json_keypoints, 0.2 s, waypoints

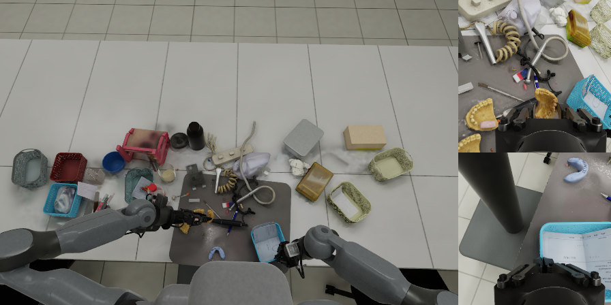R 195 -198 69, -10 33 -94, 95 31 0, 4. L 340 74 139, 17 -70 -69, -45 -68 58, 36. Camera 73 -24 1303, 43 1 -90, 3 -100 0
{"right": {"points": [207.8, -237.1, 182.1, 184.2, -201.3, 69.4, 206.8, -193.9, 69.5]}, "left": {"points": [319.1, 158.7, 222.0, 326.9, 55.1, 155.8, 352.6, 93.3, 123.1]}}

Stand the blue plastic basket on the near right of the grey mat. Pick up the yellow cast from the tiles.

{"right": {"points": [207.1, -236.1, 172.3, 184.9, -199.6, 59.7, 203.9, -193.4, 59.7]}, "left": {"points": [316.8, 112.3, 220.1, 343.2, 21.8, 145.3, 348.4, 36.2, 132.4]}}
